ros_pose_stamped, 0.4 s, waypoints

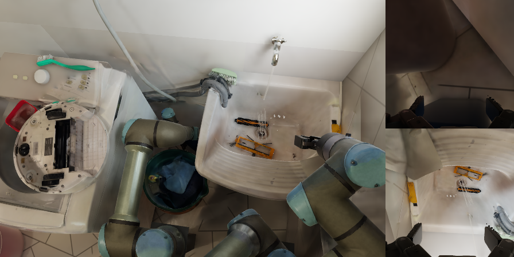R 370 -260 1148, 47 1 -88, -1 100 1, 88. L 572 325 245, -31 -13 -94, 56 77 -30, 87. Camera 80 -21 1929, 34 15 -93, 14 -98 -11
right_pose: {position: {x: 0.3699, y: -0.2601, z: 1.1479}, orientation: {x: -0.005, y: 0.971, z: 0.005, w: 0.241}}
right_gripper: {position: 0.0876}
left_pose: {position: {x: 0.5716, y: 0.3246, z: 0.2455}, orientation: {x: -0.315, y: -0.933, z: 0.115, w: 0.130}}
left_gripper: {position: 0.0874}

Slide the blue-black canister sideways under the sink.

left_pose: {position: {x: 0.5780, y: 0.3215, z: 0.2087}, orientation: {x: -0.363, y: -0.916, z: 0.152, w: 0.074}}
